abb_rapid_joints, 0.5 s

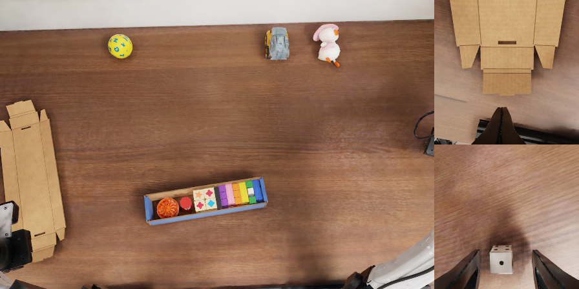R joints -42 118 74 -22 -9 -19, 356 -536 19, 39 -15 -91, -37 -93 -1, 45. L joints 60 76 47 -57 4 45, 119 431 91, 10 3 -99, 26 -97 -1, 0. Camera 33 30 896, 37 -1 -93, -3 -100 0
T_ROB_R: MoveAbsJ [-41.5,117.8,73.7,-22.2,-8.6,-18.6], vmax, fine, tool0;
T_ROB_R: g_MoveTo 45.0;
T_ROB_L: MoveAbsJ [59.8,75.7,47.3,-57.2,3.9,45.4], vmax, fine, tool0;
T_ROB_L: g_MoveTo 0.0;

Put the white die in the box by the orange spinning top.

T_ROB_R: MoveAbsJ [-40.5,118.1,73.7,-22.2,-7.7,-18.7], vmax, fine, tool0;
T_ROB_R: g_MoveTo 45.1;
